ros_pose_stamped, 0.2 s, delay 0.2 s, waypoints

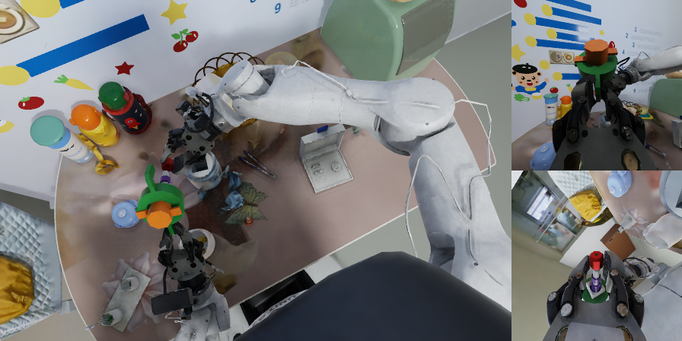R 483 41 244, -3 92 -40, -67 -32 -67, 25. L 344 95 288, 77 -24 60, -33 -94 5, 9. Camera 213 -20 914, 22 -14 -97, -54 -84 0
right_pose: {position: {x: 0.4825, y: 0.0415, z: 0.2440}, orientation: {x: -0.784, y: 0.290, z: 0.208, w: 0.507}}
right_gripper: {position: 0.0247}
left_pose: {position: {x: 0.3437, y: 0.0945, z: 0.2882}, orientation: {x: 0.446, y: -0.055, z: 0.879, w: 0.160}}
left_gripper: {position: 0.0085}

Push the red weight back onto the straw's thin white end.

right_pose: {position: {x: 0.4829, y: 0.0451, z: 0.2470}, orientation: {x: -0.782, y: 0.292, z: 0.209, w: 0.510}}
right_gripper: {position: 0.0000}
left_pose: {position: {x: 0.3444, y: 0.0937, z: 0.2871}, orientation: {x: 0.444, y: -0.055, z: 0.880, w: 0.158}}
left_gripper: {position: 0.0000}
